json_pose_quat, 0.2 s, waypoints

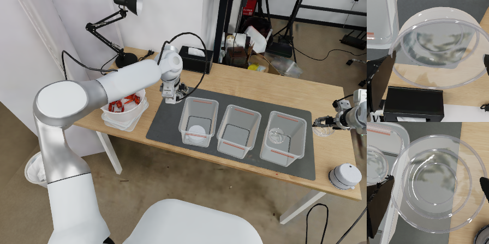R 668 -411 184, 42 4 -91, 11 -99 0, 78. L 692 226 181, 42 6 -91, -14 99 0, 79. Camera 37 7 924, 56 16 -81, 26 -97 -1
{"right": {"position": [0.668, -0.411, 0.184], "rotation": [0.012, -0.975, -0.051, -0.216], "gripper": 0.078}, "left": {"position": [0.692, 0.226, 0.181], "rotation": [0.214, -0.067, 0.974, 0.015], "gripper": 0.079}}

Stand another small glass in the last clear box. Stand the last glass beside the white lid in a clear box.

{"right": {"position": [0.666, -0.352, 0.196], "rotation": [0.021, -0.972, -0.089, -0.217], "gripper": 0.036}, "left": {"position": [0.677, 0.169, 0.194], "rotation": [0.215, -0.050, 0.975, 0.012], "gripper": 0.038}}
